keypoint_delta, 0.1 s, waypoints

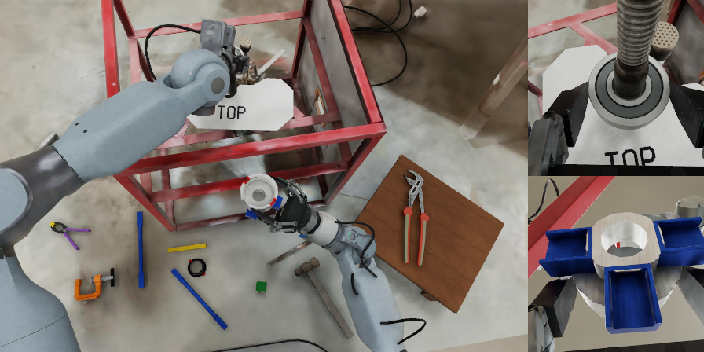R 25 718 216, -78 -57 28, -33 -1 -94, 76. L -48 735 563, 11 71 69, 99 0 -16, 62. Camera 1297, 4 94 33, 100 -5 0

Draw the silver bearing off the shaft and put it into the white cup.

R500500500486499461514500540 L500484502460499509540499495
